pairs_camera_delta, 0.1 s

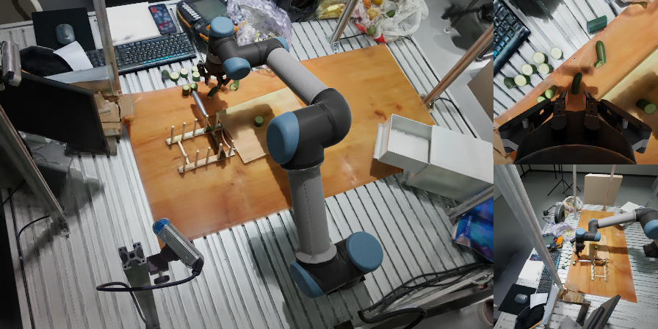R -124 -302 1558, -16 43 89, 93 36 0, 34. Camera 1348, 16 -44 -88

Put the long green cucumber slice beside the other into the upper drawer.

position x=-6 y=+9 z=+4 rotation rx=-0.4 ry=+0.2 rz=-0.2 grip=+1
